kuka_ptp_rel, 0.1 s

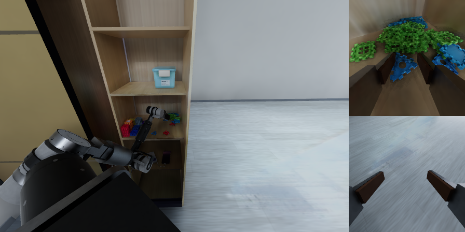R joints 111 -76 -85 -78 17 52 -8, 703 -486 -211, 75 -1 -66, -2 -100 0, 74. L joints -123 -80 79 -90 -3 74 0, 805 716 33, 76 18 -63, 23 -97 0, 37. Torso joints 494. Base. Head 40 29. Camera 113 35 584, 67 57 -48, 64 -77 -1

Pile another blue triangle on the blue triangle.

L: PTP_REL {A1 1.13, A2 0.65, A3 -0.63, A4 -3.27, A5 -2.57, A6 2.59, A7 1.77}
L: GRIP(26.3)
